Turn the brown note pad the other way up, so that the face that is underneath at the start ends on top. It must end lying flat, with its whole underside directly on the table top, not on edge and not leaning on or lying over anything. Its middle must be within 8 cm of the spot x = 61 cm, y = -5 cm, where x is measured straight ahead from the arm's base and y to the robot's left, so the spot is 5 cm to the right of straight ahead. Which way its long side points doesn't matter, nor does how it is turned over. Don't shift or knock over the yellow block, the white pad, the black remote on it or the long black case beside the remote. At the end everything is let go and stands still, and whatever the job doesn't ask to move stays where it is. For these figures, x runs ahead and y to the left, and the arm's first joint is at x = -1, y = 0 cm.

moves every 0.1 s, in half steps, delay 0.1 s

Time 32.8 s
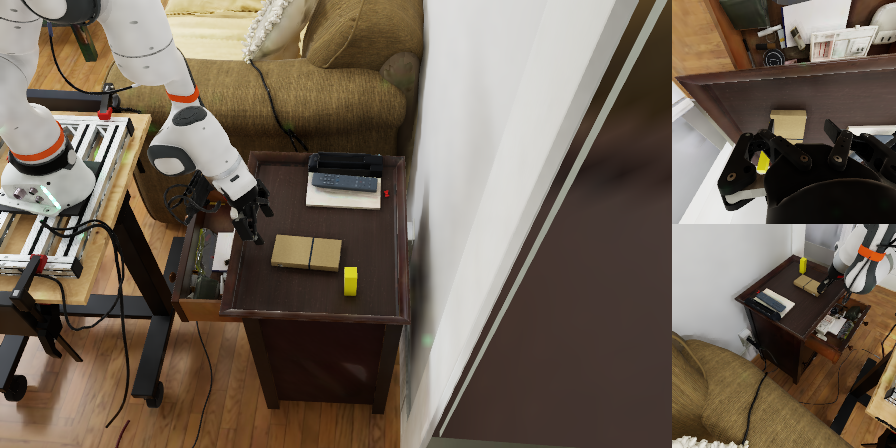C553 R460773447535593485519509598088e394622473

R509514482488498499500
R509516482488498499500
R511516483486498499500
R511512486488498499500
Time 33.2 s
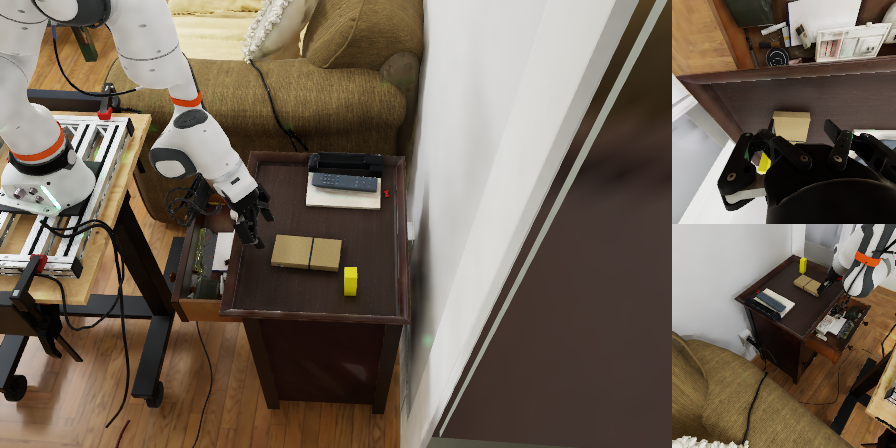C553 R461775445535592482519512597088e396625475

R510508490491498498500
R509502492494498498500
R507498490
R506496489
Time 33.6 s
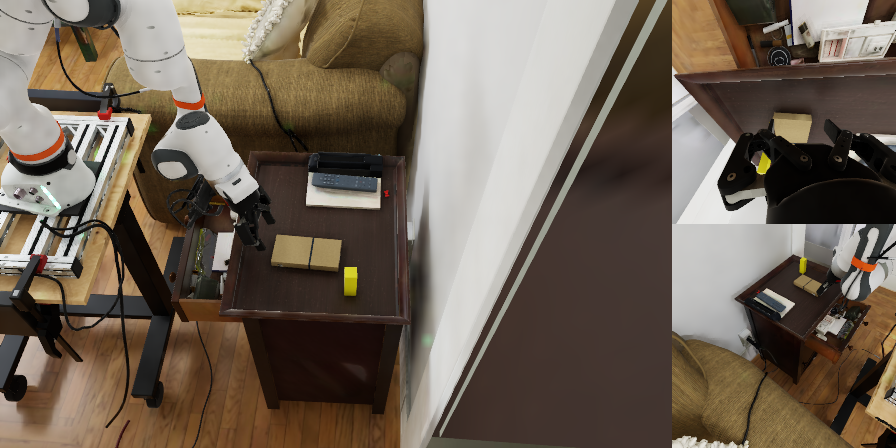C553 R461777445535591479519515597088e398627477

R507496490
R505496494
R502498497
hold
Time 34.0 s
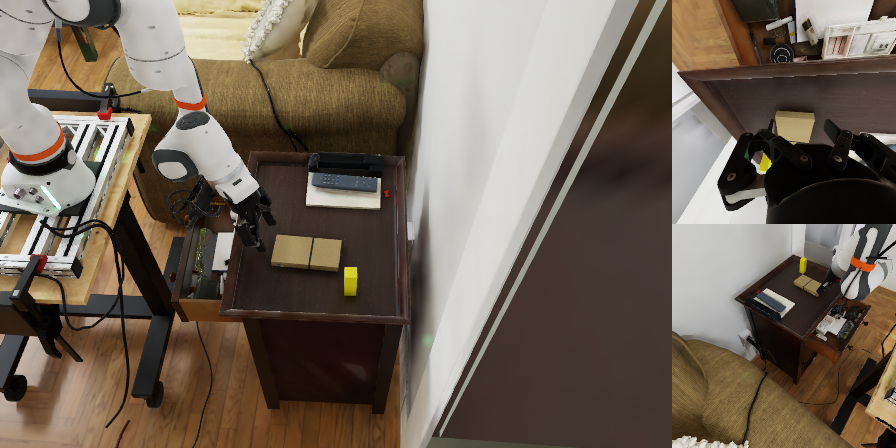C553 R462776444536591478519516597088e398627478

hold
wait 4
R505508496
R512516494
R516524492500502500500
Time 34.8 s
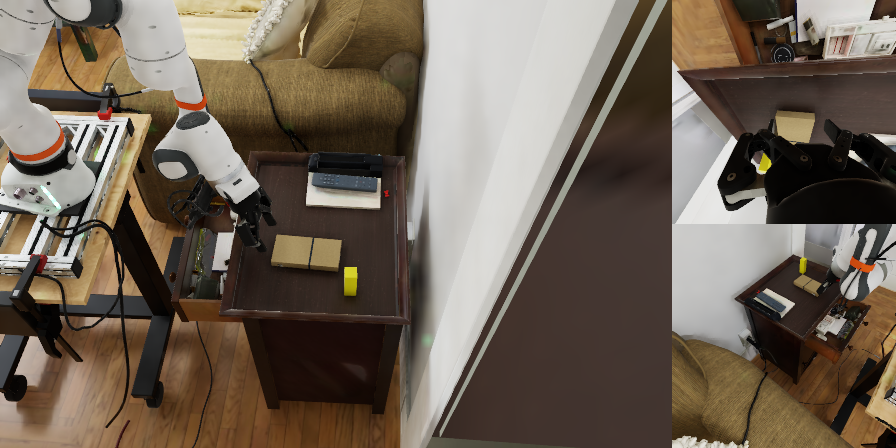C553 R462777444536591478518517597088e398627478

R518530489
R517534491
R516534492
R516532492
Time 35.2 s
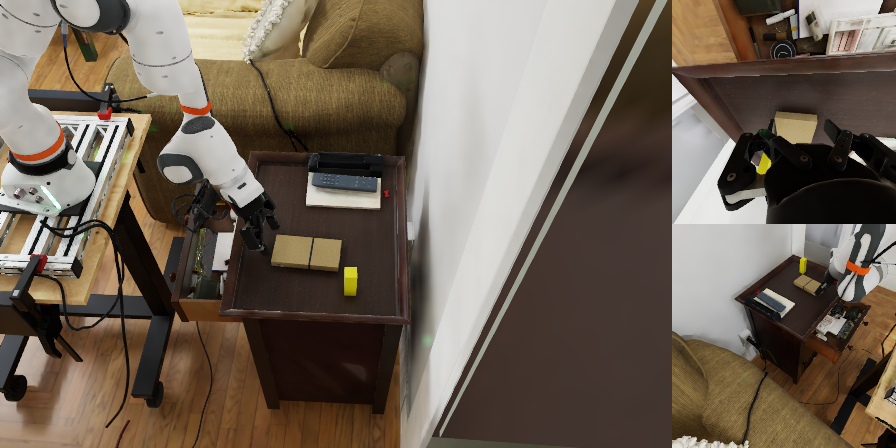C553 R464780443536591477518518597088e401631478

R513528492
R510520487
R506514485
R504508488
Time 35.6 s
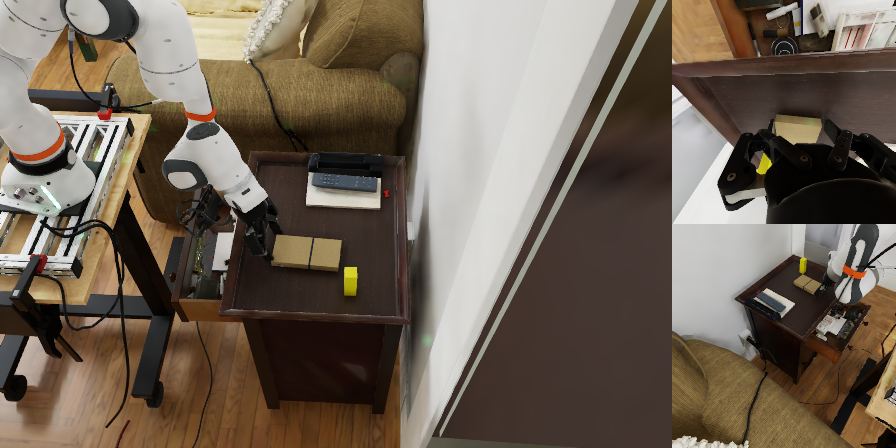C553 R465783441536590476518518597088e403634478

R503508490506502499500
R503506492507500500500
R505510496511498498500
R506512499514496498500
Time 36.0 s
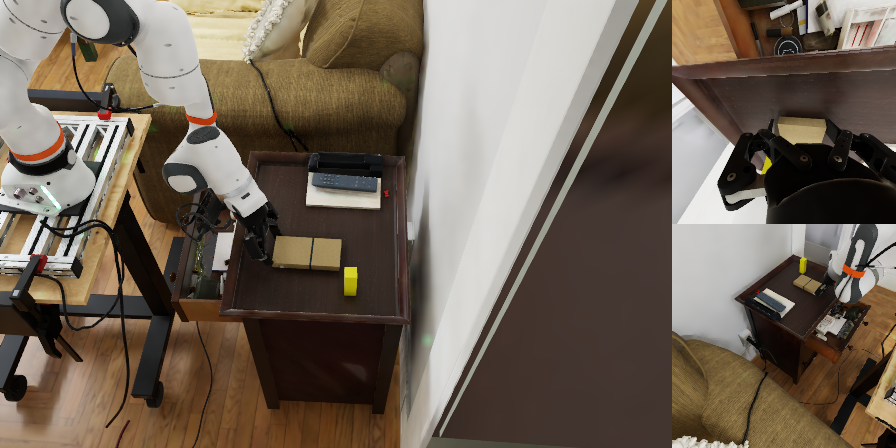C553 R465784439535590476519518596088e404635476

R506512505518494499500
R507512508521492499500
R507508510522492497500
R508504513524492495500
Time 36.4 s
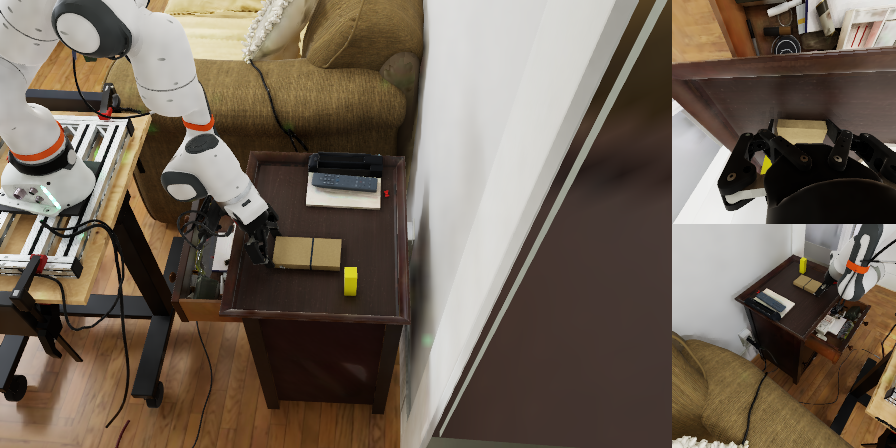C553 R466786439536592483516512598088e403635467

R506500512522494497500
R505498514520496497500
R503496512514498498500
R504496515510498500500
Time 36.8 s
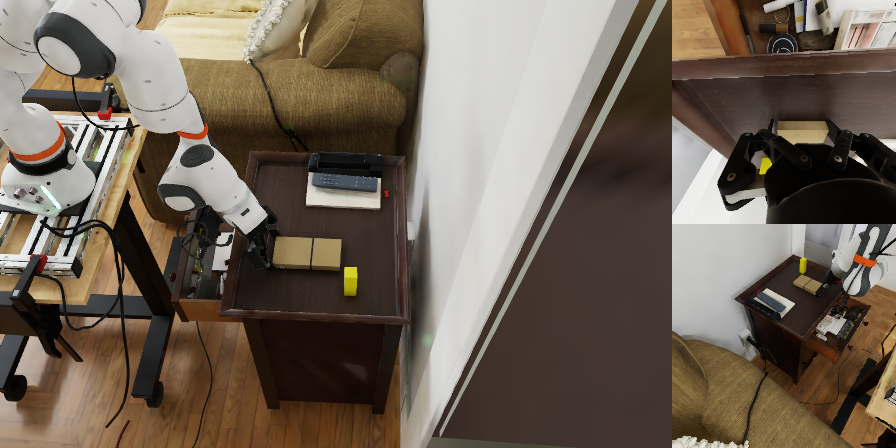C553 R466787439538592491513505599088e401635457

R504496515507498500500
R504498515507498500500
R503498512507500500500
R500498507
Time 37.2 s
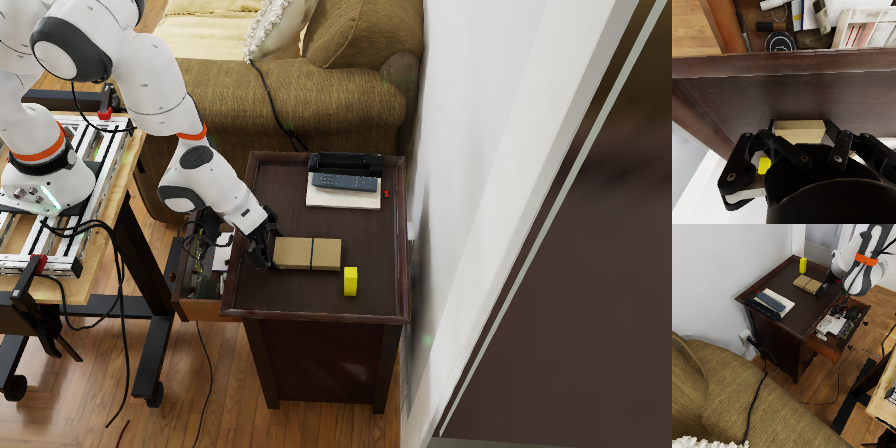C553 R466787440539592493512503599088e401635455

hold
hold
hold
hold
